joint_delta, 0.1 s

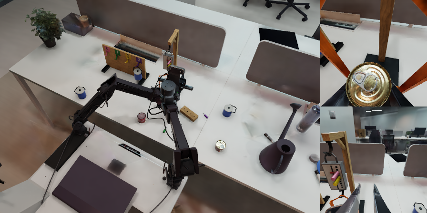R joints 41 67 57 11 34 -1, 365 -129 371, 99 11 -2, 11 -99 1, 20. L joints -52 132 103 -28 -63 -52, 441 -13 113, 84 35 -42, 37 -93 -4, 52. Camera -399 -448 1189, 53 30 -80, 49 -87 0

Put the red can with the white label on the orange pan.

R500500500500500500501 L513512508530518523458
